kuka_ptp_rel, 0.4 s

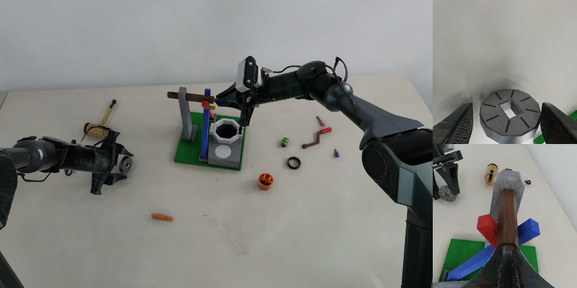R joints 14 130 -103 68 55 -106, 493 -12 183, 24 85 -47, 97 -20 14, 10. L joints 15 120 -60 -62 34 -4, 408 258 29, 35 -42 -84, 81 -32 49, 58. Camera -2 27 714, 56 -3 -83, -5 -100 0

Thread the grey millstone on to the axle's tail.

R: GRIP(0.0)
L: PTP_REL {A1 -0.05, A2 0.01, A3 -0.08, A4 0.06, A5 0.00, A6 -0.12}
L: GRIP(59.1)
